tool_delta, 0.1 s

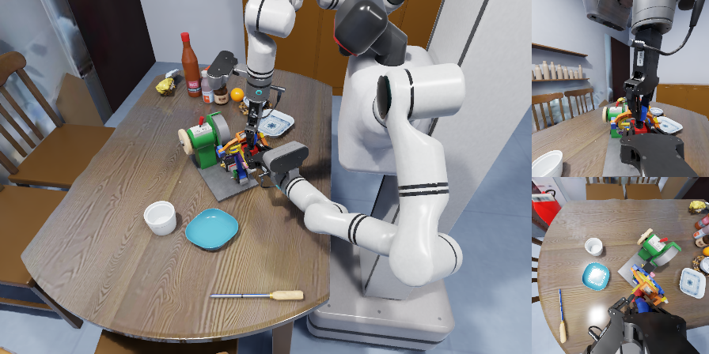R -42 545 693, -12 98 14, 26 -10 96, 27. L -41 590 688, -51 16 85, 86 1 51, 30. Camera 807, -1 71 70, 100 1 0

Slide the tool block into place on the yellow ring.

R501499504498496530492 L500500500500500500470
